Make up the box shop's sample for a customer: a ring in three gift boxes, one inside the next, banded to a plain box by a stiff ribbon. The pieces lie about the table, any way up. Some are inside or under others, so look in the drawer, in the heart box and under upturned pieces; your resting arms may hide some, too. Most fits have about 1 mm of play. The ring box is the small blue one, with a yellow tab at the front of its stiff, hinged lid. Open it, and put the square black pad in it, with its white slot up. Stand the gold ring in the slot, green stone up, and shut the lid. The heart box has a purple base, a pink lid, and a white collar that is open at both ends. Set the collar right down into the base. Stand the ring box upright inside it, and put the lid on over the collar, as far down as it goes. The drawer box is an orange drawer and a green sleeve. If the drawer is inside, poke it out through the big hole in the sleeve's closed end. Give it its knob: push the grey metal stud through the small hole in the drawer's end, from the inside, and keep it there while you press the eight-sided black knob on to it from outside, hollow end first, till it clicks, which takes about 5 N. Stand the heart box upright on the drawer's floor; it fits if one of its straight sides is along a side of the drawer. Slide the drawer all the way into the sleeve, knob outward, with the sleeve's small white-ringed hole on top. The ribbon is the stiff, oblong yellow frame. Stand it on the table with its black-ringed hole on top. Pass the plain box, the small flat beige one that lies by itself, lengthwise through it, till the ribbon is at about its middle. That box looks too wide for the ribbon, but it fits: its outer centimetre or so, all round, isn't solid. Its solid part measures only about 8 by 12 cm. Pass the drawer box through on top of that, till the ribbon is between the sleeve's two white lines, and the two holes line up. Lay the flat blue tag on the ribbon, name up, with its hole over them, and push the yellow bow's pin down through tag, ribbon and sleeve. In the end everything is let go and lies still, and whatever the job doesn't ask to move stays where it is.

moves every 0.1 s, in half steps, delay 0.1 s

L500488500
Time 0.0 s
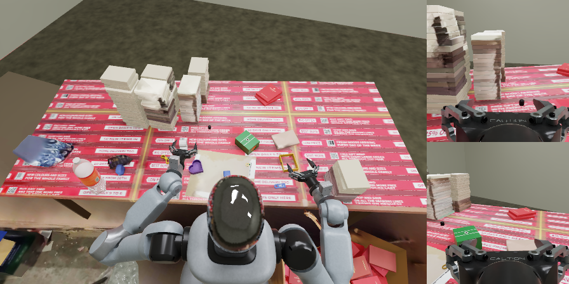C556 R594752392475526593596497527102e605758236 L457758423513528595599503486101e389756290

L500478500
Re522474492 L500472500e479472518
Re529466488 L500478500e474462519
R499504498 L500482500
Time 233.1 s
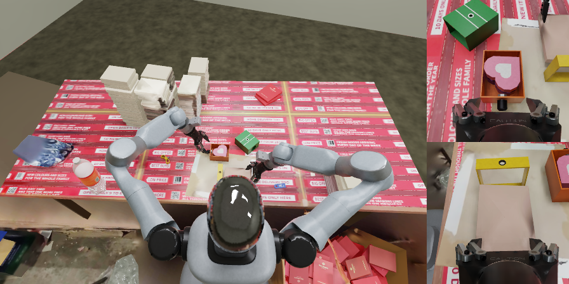C556 R535791386450587501506503600081e626674335 L483782431550586497493501400080e407688358

R493502501
R497498503
R497498503
R496498501
R496498501
R496498501
R496498501
R496498501
hold
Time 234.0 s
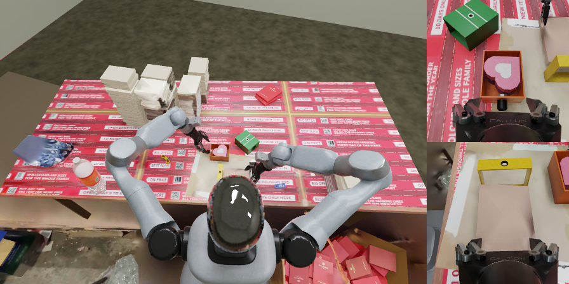C556 R534792386450587500505503600081e626674336 L483782431550586497493501400080e407688358

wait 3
R487502500
R477504501
R462508501
R450512503
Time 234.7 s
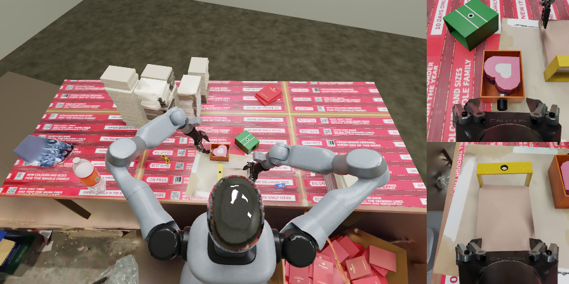C556 R530793386450586500505503600081e623675339 L483782431550586497493501400080e407688358

R444514503
R450512503
R470508502
R476506502
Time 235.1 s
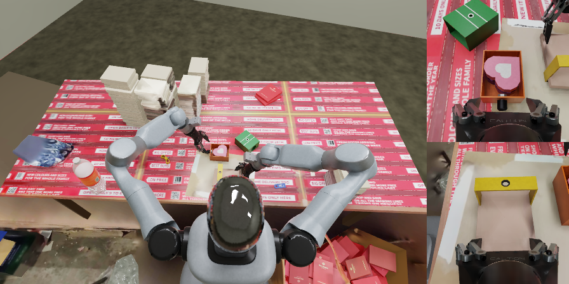C556 R521795386450586500505503600081e618676345 L483782431550586497493501400080e407688358

R475506505
R473504502
R486502502
R490502501
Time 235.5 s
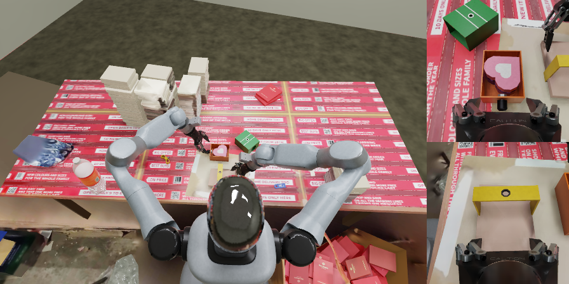C556 R516795387450586500505503600081e615677349 L483782431550586497493501400080e407688358

R488504502
R486504502
R487504503
R491504502
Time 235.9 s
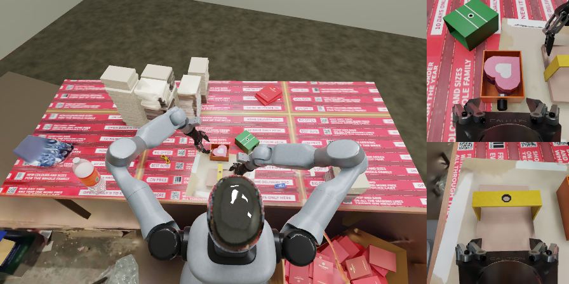C556 R513796387450586500505503600081e613677350 L483782431550586497493501400080e407688358

R497506503
R498508501
R500506503
hold
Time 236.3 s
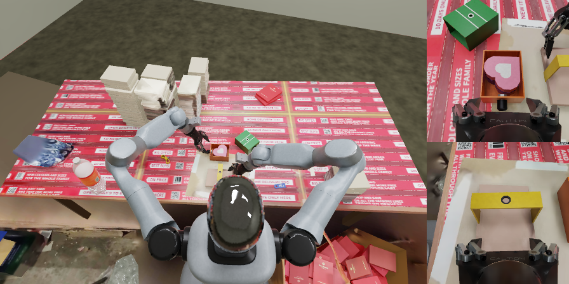C556 R512797387450587500505503600081e612678351 L483782431550586497493501400080e407688358

hold
hold
hold
R500500500500500500516
R499500498500500500516
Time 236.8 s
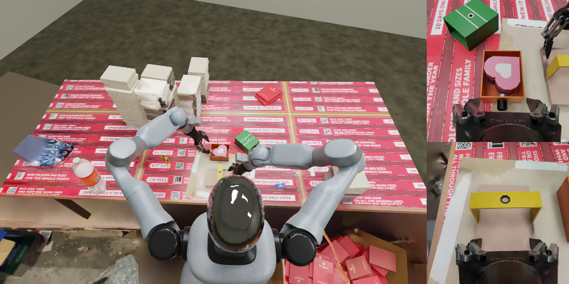C556 R512797387450587500505503600082e612678351 L483782431550586497493501400080e407688358

R499500498500500500514
R500500500500500500505
hold
hold
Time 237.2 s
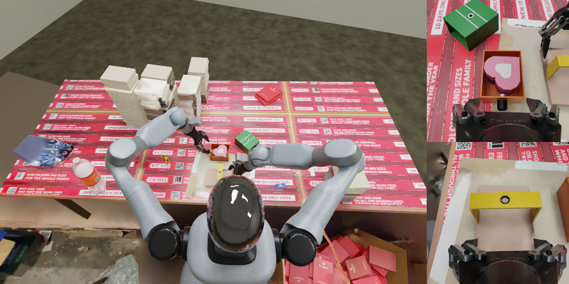C556 R512797388450587500505503600096e612678351 L483782431550586497493501400080e407688358

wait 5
R506492498500500500505 L501500502500500500521
R512482498500500500505 L501500502500500500521
R529464512500508500500 L501500502500502500515
R542452525500514500500
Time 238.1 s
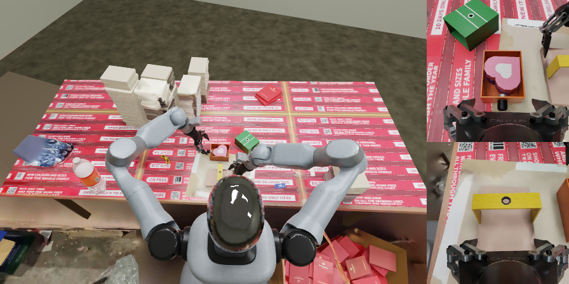C556 R513795387450586500506503600100e614677350 L483781431550586497493501400099e407688358

R531464521502510499500
R530476529502514499500
R539478540500520500500
R547476552500524500500
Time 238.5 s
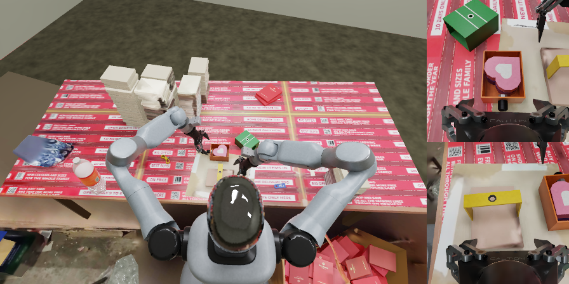C556 R520788392450587505515503599101e618674344 L483781431550586497492501400101e407688358

R548478556502526499500
R548482559503526500500e507482484
R545482556501524502500e502478487
R549486558502526499500
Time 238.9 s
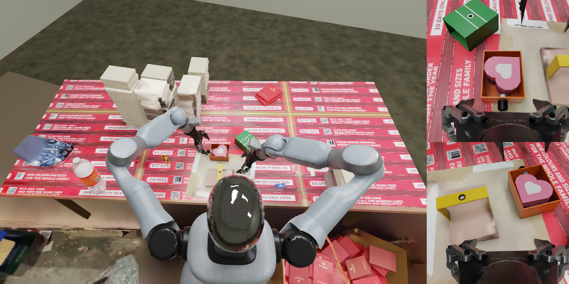C556 R528784403451586514532503595101e621672340 L484781431550586497492501400101e407688358

R551486559502528499500
R548488554500526500500
R548488556502526499500e495484497
R549490561502526499500e490480501
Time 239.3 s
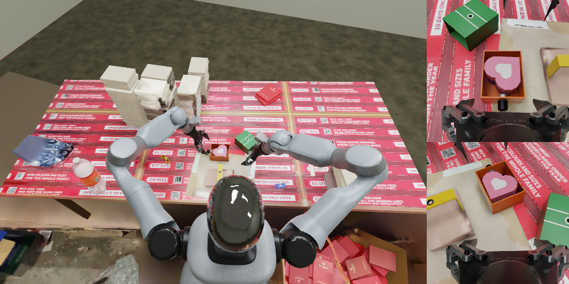C556 R538781415455586523551503586101e622671339 L484782431550586497492501400101e407688358

R548492556502524499500
R546496550502522499500
R538498541500520500500
R533500535500518500500e485484507
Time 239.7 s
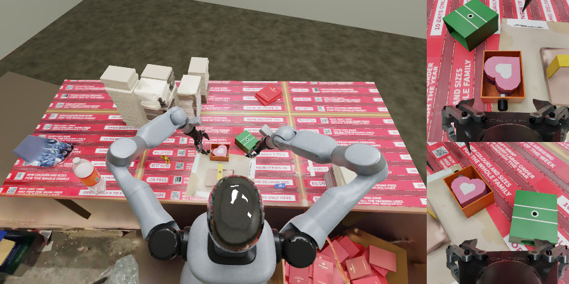C556 R545780424459586530562503578101e621669339 L484782431550586497492501400101e407688358

R527500529500514500500e481478508
R524500525500510497500
R517500517502506499500
R513500512502504499500
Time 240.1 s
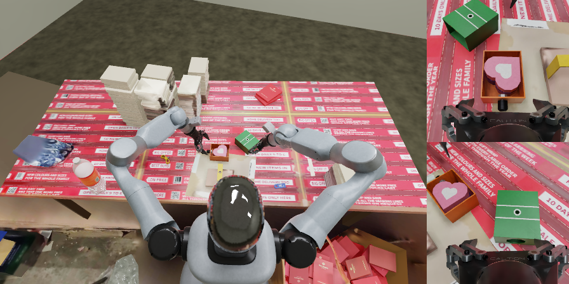C556 R549780429462586533569503572101e618666340 L484782431550586497492501400101e407688358

R513502512500506500500e484484506
R514504514500508500500e481482508
R516502513500506497500
R516500513
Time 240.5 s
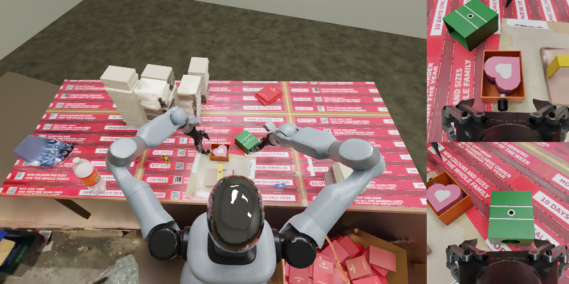C556 R551781431463586535572503570101e616665341 L484782431550586497492501400101e407688358

R513500512500506500500
R508502506
R504504502e491492502
Re491490502
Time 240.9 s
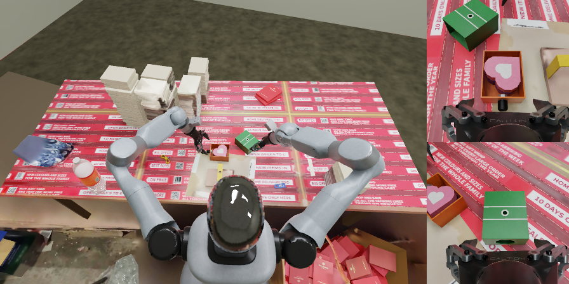C556 R552781433464586536574503567101e616665342 L484782431550586497492501400101e407688358

hold
R503498500
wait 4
R497510505 L507510499
R493522511 L513522500
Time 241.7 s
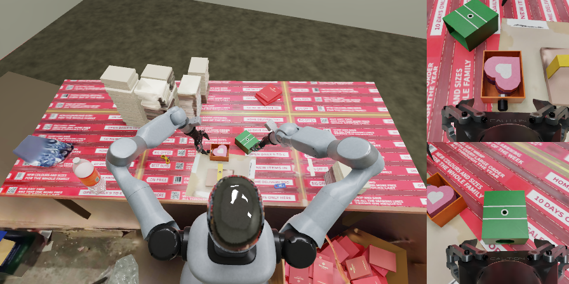C556 R553781433464586536574503567101e614664343 L484782431550586497492501400101e408689359

R487538516 L521536497
R484540519 L523538499
R486538517 L521534497
R493520511 L511518501
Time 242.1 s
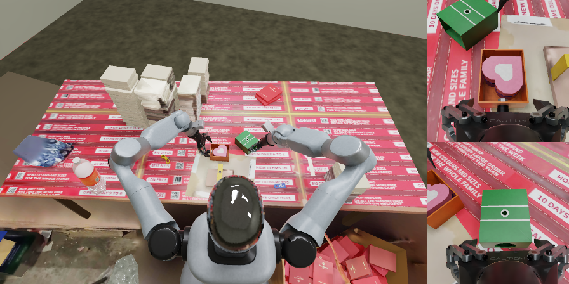C556 R550788436464586536574503567101e612667347 L488789430550587496492500400101e410691361

R495516510 L508512501
R493516511e485506516 L507512502
R492520509e483506517 L510516499
R495518507 L508512501
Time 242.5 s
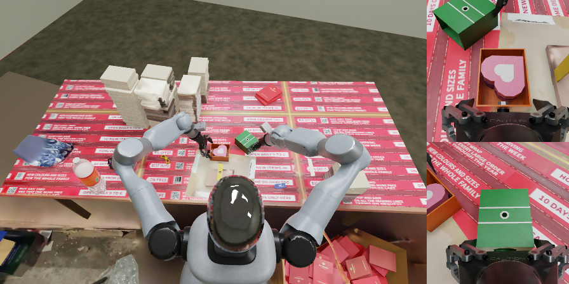C556 R549791438464586536574503567101e609669350 L489792430550586496492500400101e411693362

R497516505 L508510501
R498512504 L506506500
R497510505 L504506502
R495512507 L504506502
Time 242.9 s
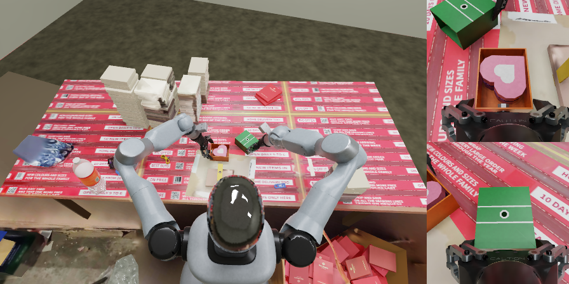C556 R548794438464586536574503567101e608671352 L491794430550586496492500400101e412694362

R494510505 L504506499
R495506504
R497500503
hold
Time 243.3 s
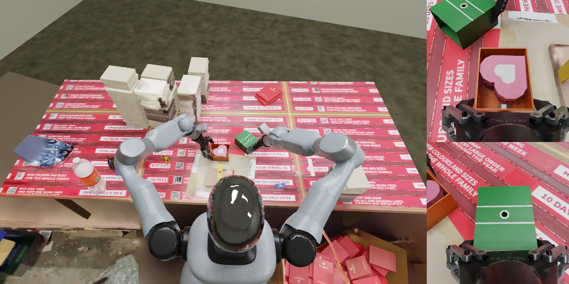C556 R548796439464586536574503567101e607672353 L491795430550586496492501400101e412694362

hold
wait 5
R501500502500500497460 L498500501500498500460
R501500502500500497460 L498500501500498500460
R500500500500498500460 L500500500500500500460
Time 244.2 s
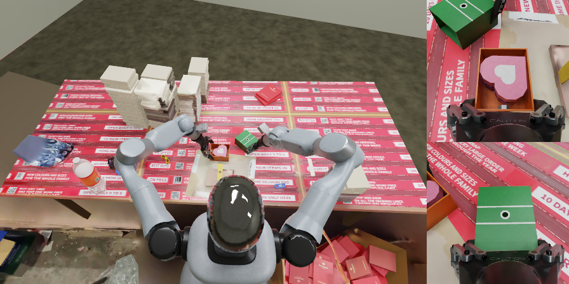C556 R547795439465587536574502567092e607672353 L491795430550586497493501400089e412694362

R500500500500500500460 L500500500500500500460
R500500500500500500460 L500500500500500500460
L500500500500500500460
hold
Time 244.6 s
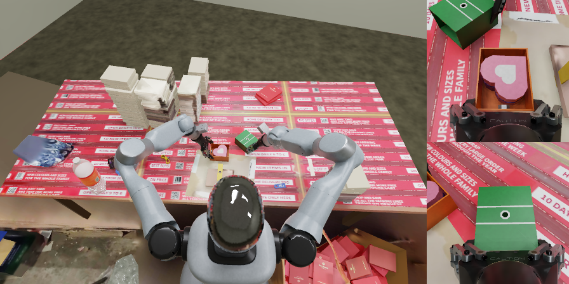C556 R547795439465587536574502567093e607671353 L491795430550586497493501400086e412694362

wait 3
R500490500 L500488500
R500478500 L500478500
R497460497500494500490 L484462500500502497490
R495450494501490502490 L469450503502502493490
R488464489501478502490 L459466504501502489490
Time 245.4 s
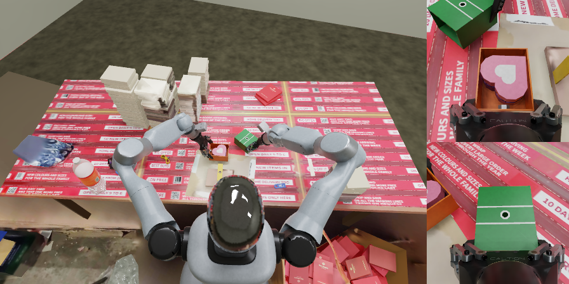C556 R546791438464587534571503570093e607669352 L489791429551586496492500400086e410693361

R482484481500468500490 L459486501500504487490
R480496480500464500490 L479498500499502493490
R477496483503462500490 L500498503
R479500481503464500490 L513494502
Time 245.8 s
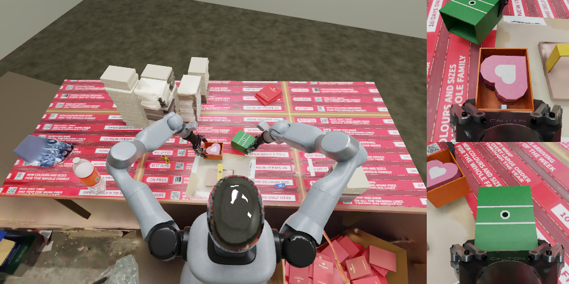C556 R542787434456586525553503585093e606667351 L483789429556583495491500400086e406694358

R479504478500464500490 L510494502
R479504478500464500490 L504494502
R481502484500466500490 L504494502
R488502489500478500490 L504494502
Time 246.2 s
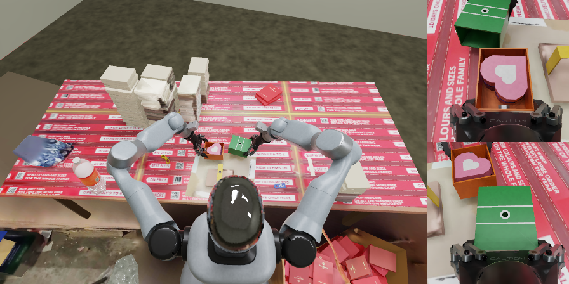C556 R538787429450586512528503596093e603668354 L483789429556583495490500400086e406694358

R490502495500484500490e498512507 L503494503
R489502491500482500490e500512506 L503494503
R486498493501484502490 L503494503
R489498493501484502490 L503494503
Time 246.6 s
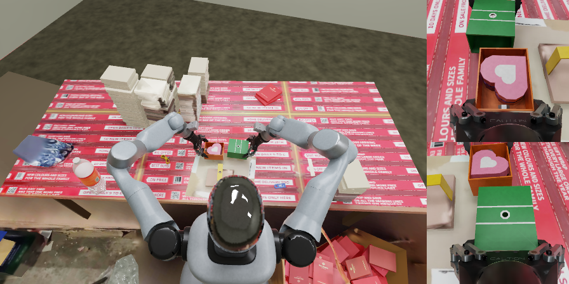C556 R536788426450586505514503599093e601670356 L484789429556583495490500400086e406694358

R492498497501490502490 L503494503
R492500497501490502490 L501496502
R489498493500486500490
R492500497500490500490
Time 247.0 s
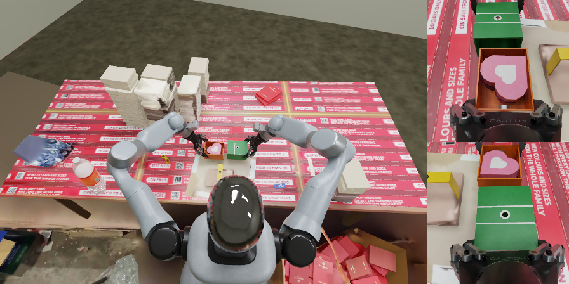C556 R534788425449586500504503600093e600670357 L484788429556583495490500400086e406693358

R495498504
hold
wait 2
L510500502
L518500503500500497490
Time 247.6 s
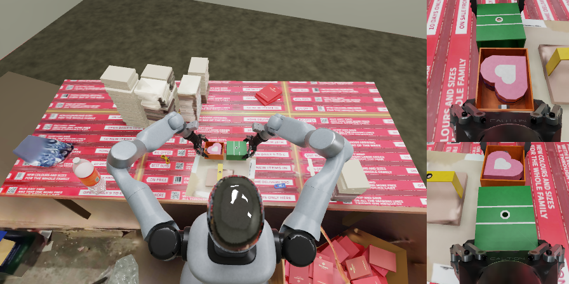C556 R533788425449586499502502600093e599671357 L484788429556583495490500400086e406693358

L516500500
L507504499
L506504498
L506508500
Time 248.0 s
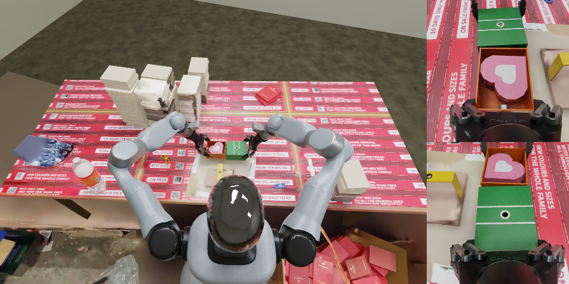C556 R533788425449586499501502600093e599671357 L487788430557582495490501400086e407694359

L503510503
L503508503500498503490
L506504500
L509500498500496506490
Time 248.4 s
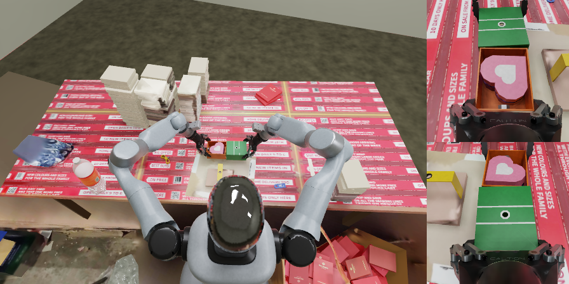C556 R533788425449586499502502600093e599671357 L488788430557582496491501400086e408694359

L509498495501494507490
L507498496
L502500496
hold
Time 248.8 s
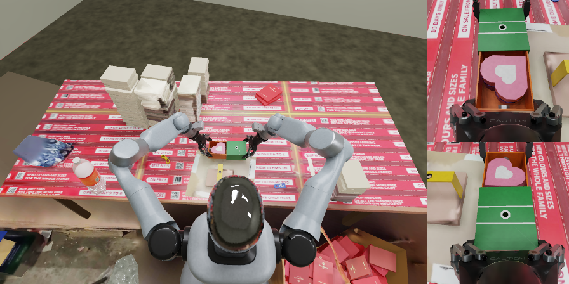C556 R533788425449586499502502600093e599671357 L489788429554584497494501400086e408692359

hold
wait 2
L506498498498494504490
L515494493499490508490
L525494492500496506490
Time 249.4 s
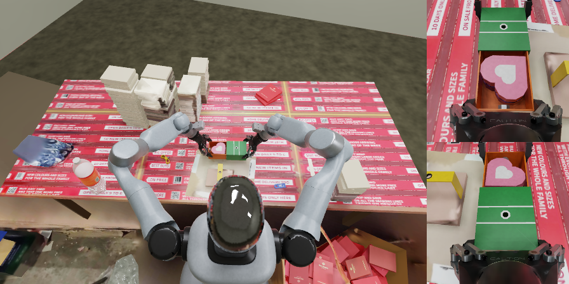C556 R533788425449586499502502600093e599671357 L490788429552585498497500400086e408692359

L529496494
L537500497
L543500498
L543500498
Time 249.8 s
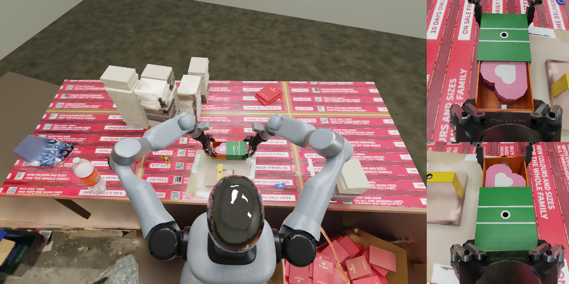C556 R533788425449586499501502600093e599671357 L495787428551586499498500400086e410690361

L524500498
L519500497
L520502499
L524502498
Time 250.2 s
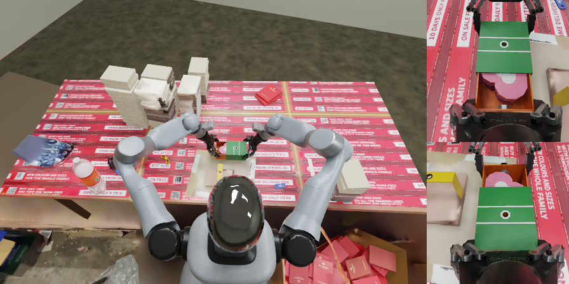C556 R533788425449586499501502600093e599671357 L500787428551586499498500400086e413691362

L521502497
L517502499
L517502499
L517502499
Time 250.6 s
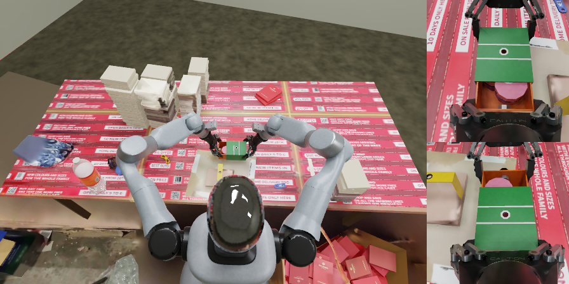C556 R533788425449586499501502600093e599671357 L504787428551586499498500400086e415691364

L513502500
L507502499e507492502
Le503492500
hold
